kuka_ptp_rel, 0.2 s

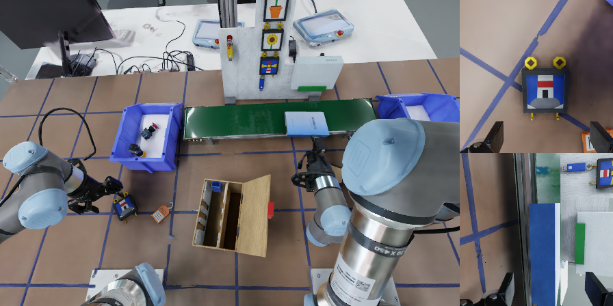R joints 83 -48 146 -258 -86 -92, 525 -283 114, 93 -5 -37, 37 -2 93, 74. L joints -57 -82 -134 -63 90 -1, 332 427 103, -14 -10 -99, 57 -82 0, 87. Camera 183 -26 814, 41 5 -91, -1 -100 -6

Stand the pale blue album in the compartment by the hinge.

R: PTP_REL {A1 0.47, A2 0.80, A3 -2.43, A4 1.60, A5 -0.44, A6 0.16}
R: GRIP(74.4)
L: GRIP(87.3)
